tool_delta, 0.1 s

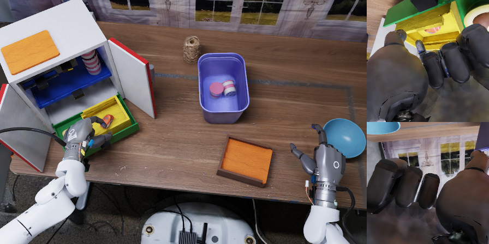R 382 952 411, -23 58 78, -73 43 -53, 76, tips -67 -120 237, -65 -209 236, -22 -139 132, -6 -145 127, 10 -152 120. L -254 995 465, 45 83 32, -63 4 77, 21, tips -50 153 221, -51 184 222, -24 151 121, -4 154 117, 18 153 117. Camera 1118, 0 90 45, 100 0 0

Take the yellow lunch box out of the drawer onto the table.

R500500500500500500501t500499500i500501500r500500500 L493505500495509507499t500499500
